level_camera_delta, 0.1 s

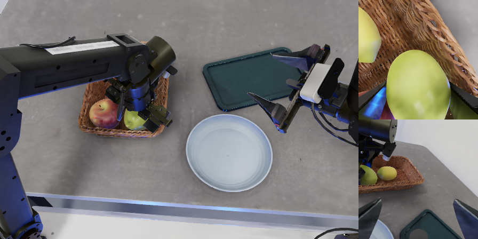R 169 493 411, -76 25 61, 52 -33 79, 85. L -87 655 429, -4 98 19, 78 15 -60, 65. Camera 712, 1 84 54, 100 -1 0

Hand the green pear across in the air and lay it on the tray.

R500500500500500500500 L499461500500500500482
